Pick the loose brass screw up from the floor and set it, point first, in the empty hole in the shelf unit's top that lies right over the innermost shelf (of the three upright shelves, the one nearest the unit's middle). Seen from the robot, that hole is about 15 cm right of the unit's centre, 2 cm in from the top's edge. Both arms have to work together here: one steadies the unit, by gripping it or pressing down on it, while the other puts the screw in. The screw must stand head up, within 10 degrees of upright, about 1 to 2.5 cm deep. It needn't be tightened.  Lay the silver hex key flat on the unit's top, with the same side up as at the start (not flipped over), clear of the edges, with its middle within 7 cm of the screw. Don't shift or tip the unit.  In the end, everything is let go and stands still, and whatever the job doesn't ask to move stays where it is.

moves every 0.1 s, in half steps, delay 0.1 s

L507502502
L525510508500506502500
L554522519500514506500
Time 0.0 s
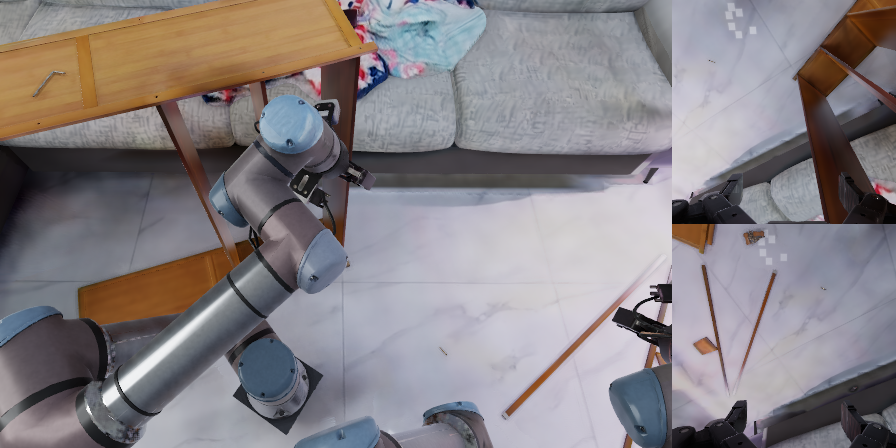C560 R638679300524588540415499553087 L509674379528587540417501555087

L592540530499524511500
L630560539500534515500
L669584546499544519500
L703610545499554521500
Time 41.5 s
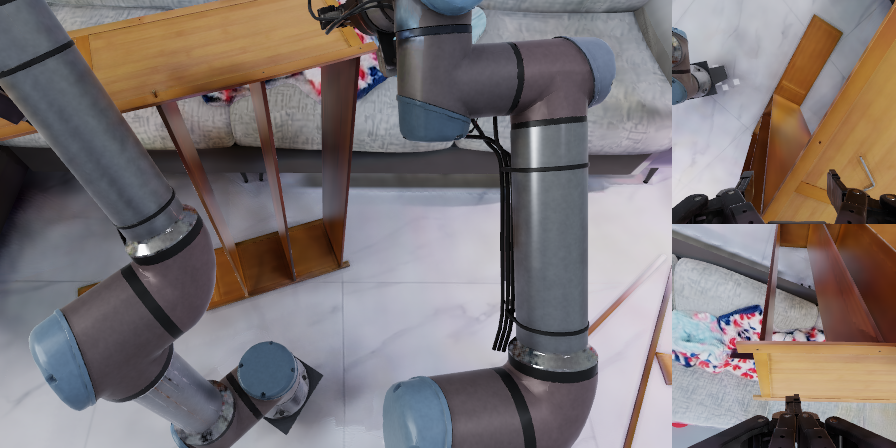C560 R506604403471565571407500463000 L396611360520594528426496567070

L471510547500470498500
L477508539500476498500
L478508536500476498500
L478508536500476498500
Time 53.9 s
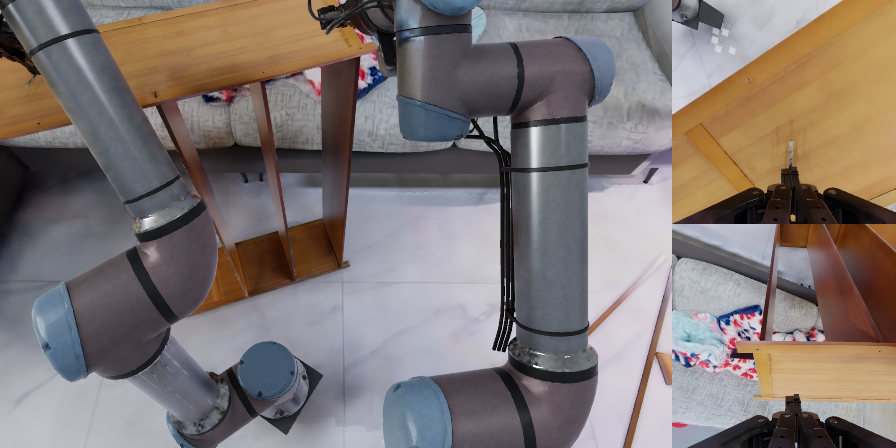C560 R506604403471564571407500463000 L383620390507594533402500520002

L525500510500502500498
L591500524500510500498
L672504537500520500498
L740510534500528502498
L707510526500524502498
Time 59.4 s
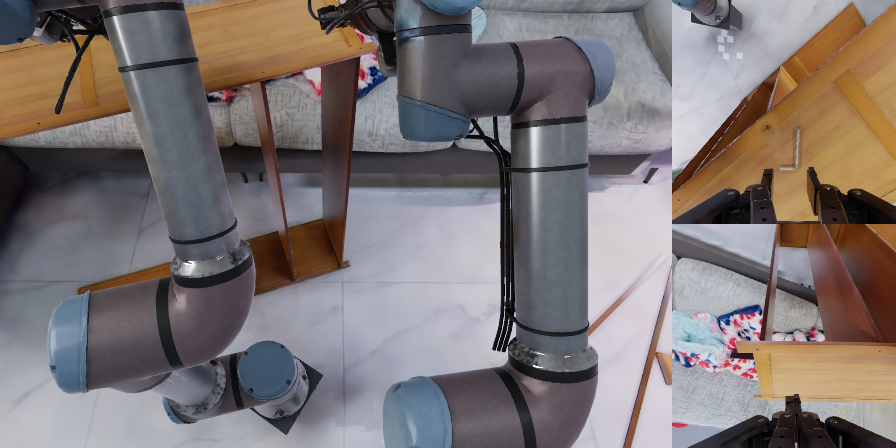C560 R506604403471564571407500463000 L427611390513594532407500537041

L520444456500500500521
L512470474500500500508
L507486488500500500508
L505494495
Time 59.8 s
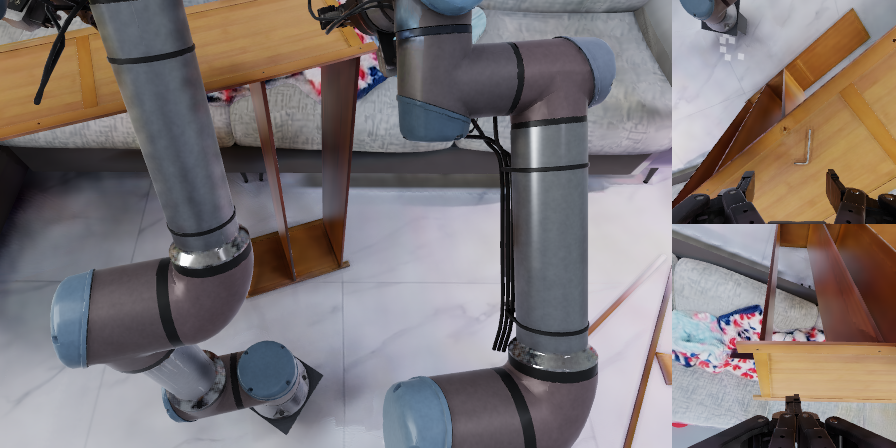C560 R506604403471564571407500463000 L430603384513594533407500537069

L503496497
hold
hold
hold
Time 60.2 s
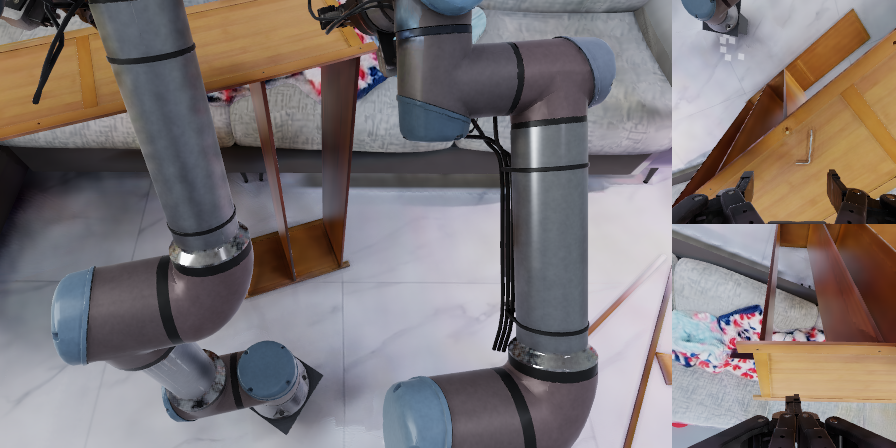C560 R506604403471564571407500463000 L430602383513594533407500537069

hold
hold
hold
hold
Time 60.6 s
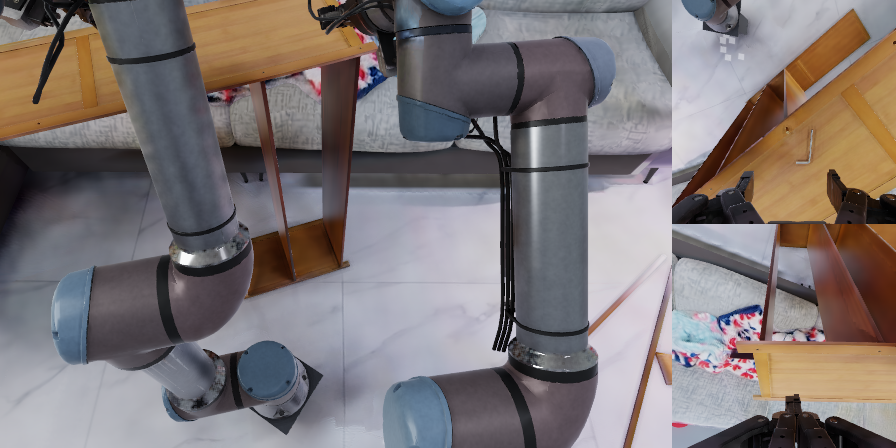C560 R506604403471564571407500463000 L430602383513594533407500537069

hold
hold
hold
hold
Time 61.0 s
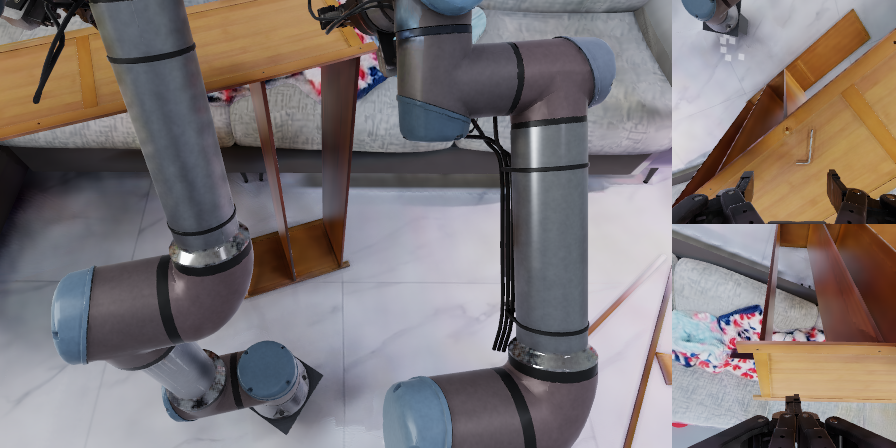C560 R506604403471564571407500463000 L430602383513594532407500537069

hold
hold
hold
hold
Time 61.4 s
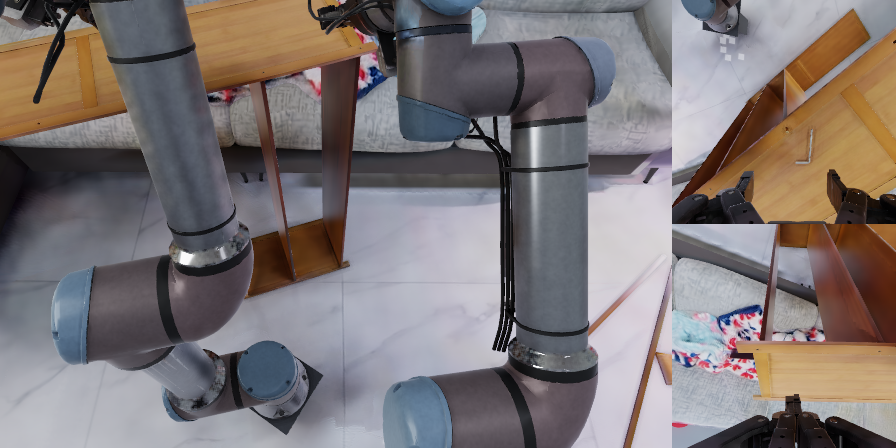C560 R506604403471564571407500463000 L430602383513594532407500537069

done
